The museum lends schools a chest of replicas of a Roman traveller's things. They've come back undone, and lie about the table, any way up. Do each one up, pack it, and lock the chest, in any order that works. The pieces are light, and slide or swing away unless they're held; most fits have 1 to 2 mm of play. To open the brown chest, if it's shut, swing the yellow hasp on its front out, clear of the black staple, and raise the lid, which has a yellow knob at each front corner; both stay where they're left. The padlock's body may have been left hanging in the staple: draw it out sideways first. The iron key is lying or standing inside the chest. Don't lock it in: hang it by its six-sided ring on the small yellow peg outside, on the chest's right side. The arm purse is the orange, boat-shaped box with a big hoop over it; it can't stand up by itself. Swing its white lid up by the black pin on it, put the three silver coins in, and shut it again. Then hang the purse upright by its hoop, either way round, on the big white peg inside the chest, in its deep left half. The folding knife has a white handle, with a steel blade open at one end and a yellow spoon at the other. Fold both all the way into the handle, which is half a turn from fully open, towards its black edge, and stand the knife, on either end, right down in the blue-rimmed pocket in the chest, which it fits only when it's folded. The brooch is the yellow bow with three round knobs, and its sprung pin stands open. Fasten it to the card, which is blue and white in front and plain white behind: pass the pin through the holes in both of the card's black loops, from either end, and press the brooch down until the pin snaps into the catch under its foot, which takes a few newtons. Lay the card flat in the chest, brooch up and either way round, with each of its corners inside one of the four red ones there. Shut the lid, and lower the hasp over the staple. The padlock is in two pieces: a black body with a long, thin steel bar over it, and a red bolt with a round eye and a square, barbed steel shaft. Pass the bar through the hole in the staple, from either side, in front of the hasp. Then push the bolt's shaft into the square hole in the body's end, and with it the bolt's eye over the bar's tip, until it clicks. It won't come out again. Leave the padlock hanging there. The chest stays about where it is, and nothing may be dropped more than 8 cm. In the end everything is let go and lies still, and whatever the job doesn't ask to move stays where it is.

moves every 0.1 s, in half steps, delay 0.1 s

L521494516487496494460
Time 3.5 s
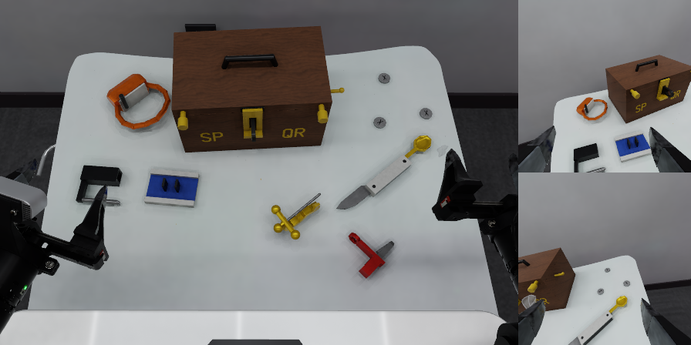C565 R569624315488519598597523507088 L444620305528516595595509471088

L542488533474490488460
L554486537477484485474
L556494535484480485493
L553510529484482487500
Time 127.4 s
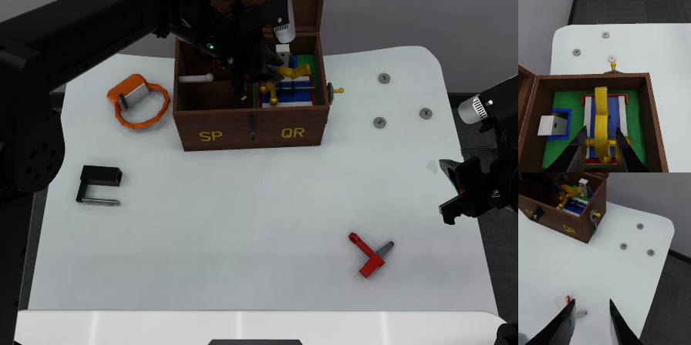C565 R558620310466571561587500548030 L509639359574567504505500400027

L486446497504498505500
L493440498508498510500
L504462499514494520500
L515482494519490529500
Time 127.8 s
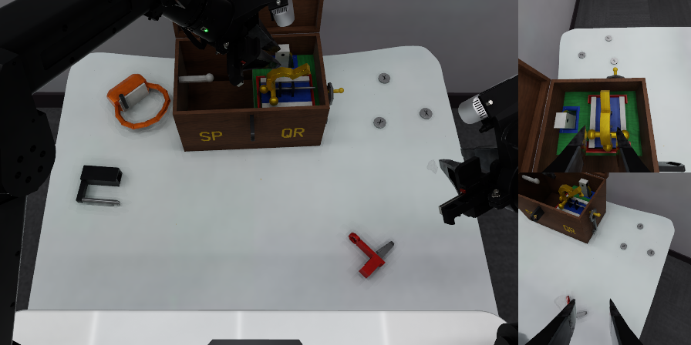C565 R558620310466571561587500548030 L508630359570571509507505400027

L524496495521488533473
L523500500521486533473
L517502505522486530486
L513502506519488527500
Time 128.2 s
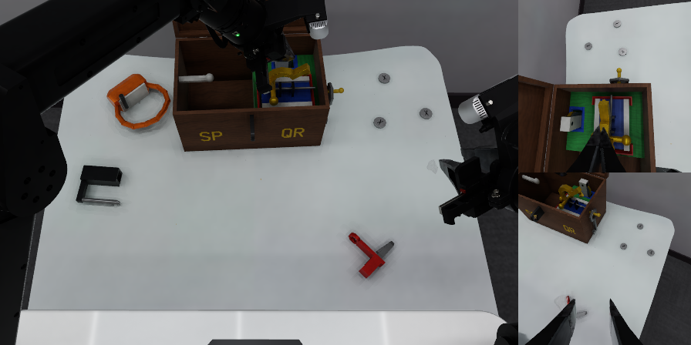C565 R558620310466571561587500548030 L514631358553582522509520403000

L511502507517490522500
L505506507513490519500
L501516504511492517500
L502514506511492517500
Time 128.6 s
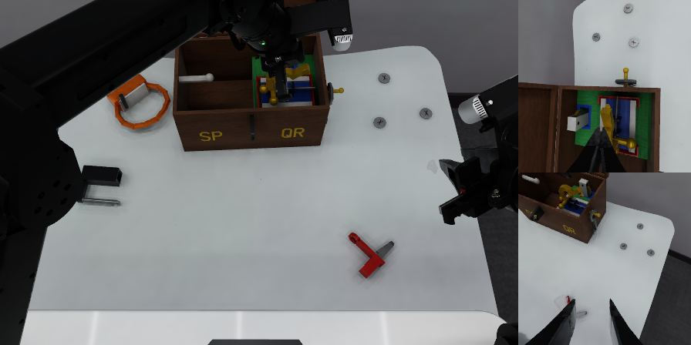C565 R558620310466571561587500548030 L516632358542585532510530405000

L504514505512492515500
L503512503509494512500
L499506503505496507500
L495502504
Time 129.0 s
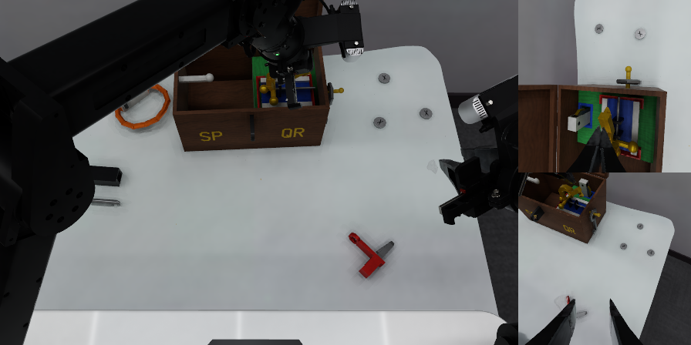C565 R558620310466571561587500548030 L518634358535586537510536407000

L495500504
L495500504
L494502502
L494502502
L494502502
L494502502
L494502502
L495500504
L494502502
L496502501
L496502501
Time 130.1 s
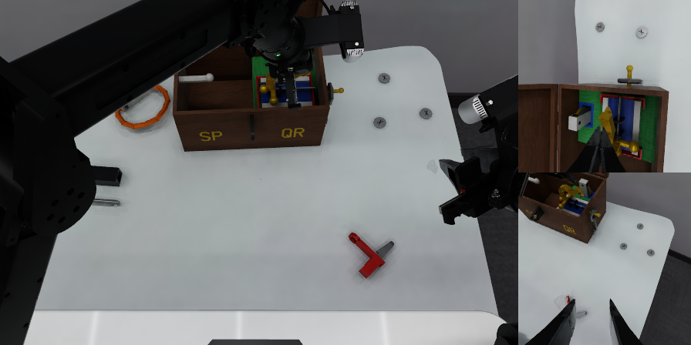C565 R558620310466571561587500548030 L517634359535586537510536407000

L496500501
L496500501
L496504501507504514500
L496508501514510527500
L497510499518514536500
L497510499516516539500
L494510500516516539500
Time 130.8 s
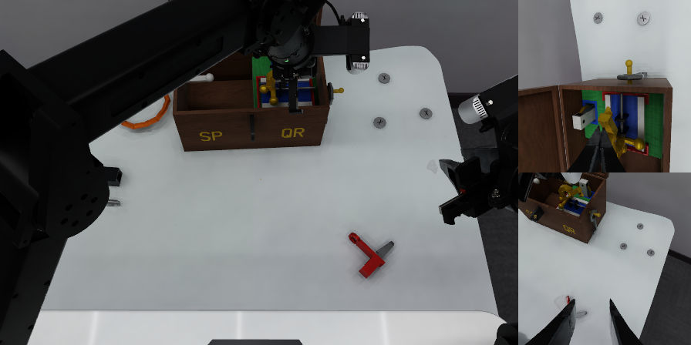C565 R558620310466571561587500548030 L518635359523587544497546411000

L492510501516516539500
L494518500512510527500
L496524501506506515500
L503526503502502506500
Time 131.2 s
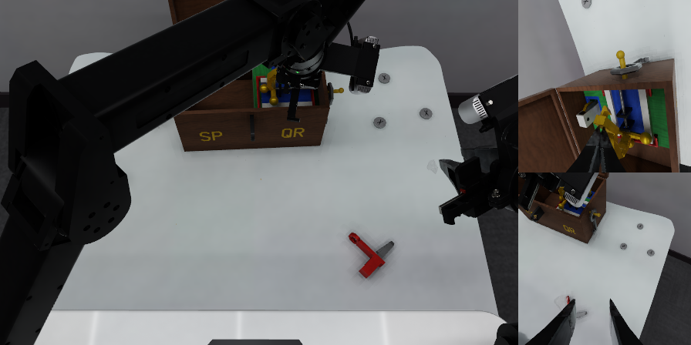C565 R558620310466571561587500548030 L518638359512586549482550415000

L511526502
L515528501
L517528500
L513526501
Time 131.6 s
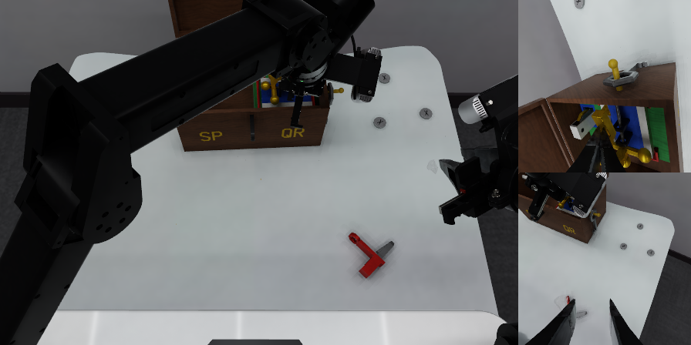C565 R558620310466571561587500548030 L520643359511587549481550416000

L511526502
L507524502
L504524500
L503528497
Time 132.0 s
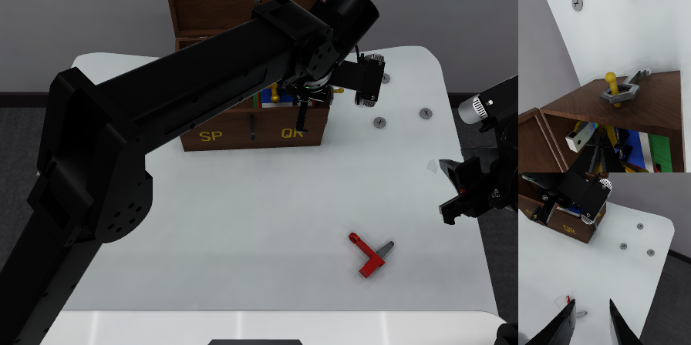C565 R558620310466571561587500548030 L522646360512585551482552417000

L502534493
L499526492
L498522490
L498520488493500505500
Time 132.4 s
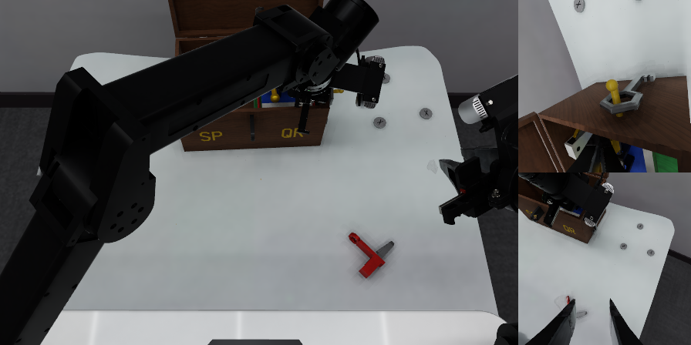C565 R558620310466571561587500548030 L523647361512584552483554417000

L495520487493500505500
L488500485493500505500
L481478484493502505500
L475462484493502505500
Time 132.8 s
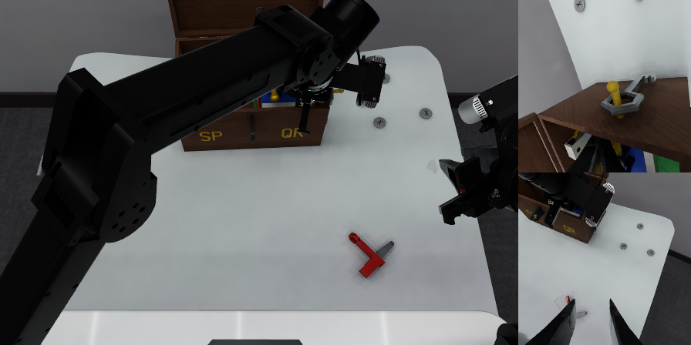C565 R558620310466571561587500548030 L522647360512586550482552416000

L473444491
L473438497
L476436498
L485458499
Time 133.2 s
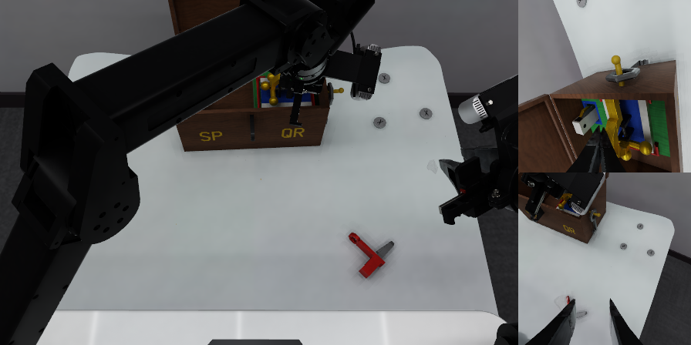C565 R558620310466571561587500548030 L518637359511586549482551416000

L490480497
L495494498
L495496498
L496494500
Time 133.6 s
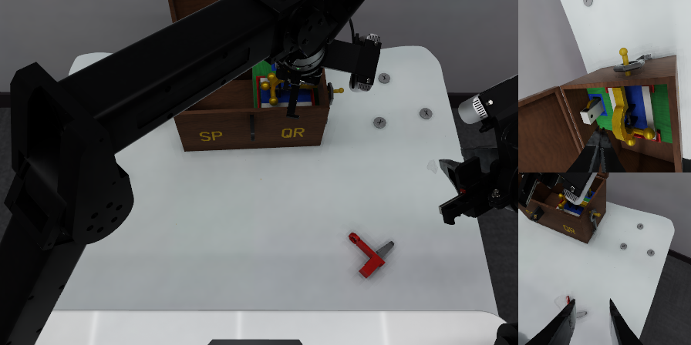C565 R558620310466571561587500548030 L518635359511586549482551416000

L496494500
L496494500
L496494500
L496494500
L496494500
L496494500
L496494500
L496494500
L483462472494486496540
L469432445490470489540
L456426433488460485540
L449442436488458485540
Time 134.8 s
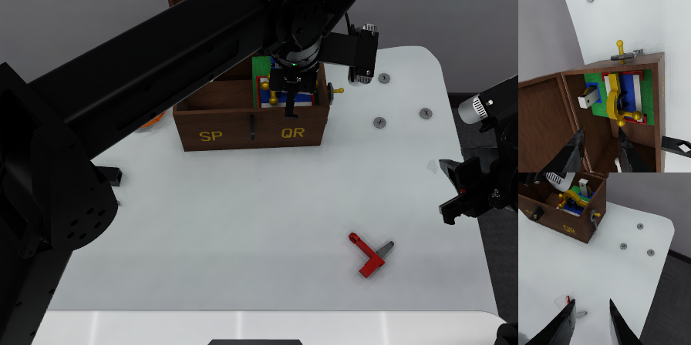C565 R558620310466571561587500548030 L513625352510588547496547412043

L438468446487456488540
L434476454487456488529
L433480463489456487513
L435484469488456485500
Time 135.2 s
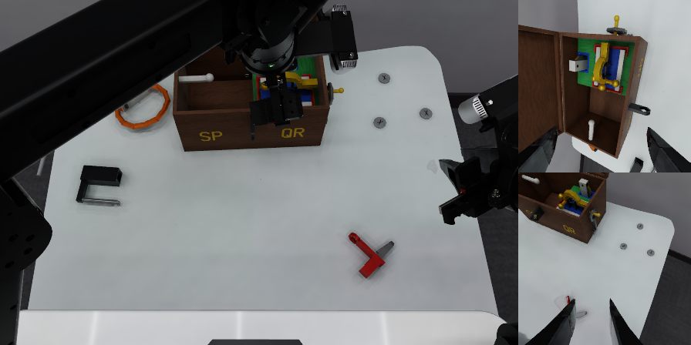C565 R558620310466571561587500548030 L502618343505591542523540411087

L435492475486456486500
L437496479487456488500
L436502483490456489500
L438504487490456489500
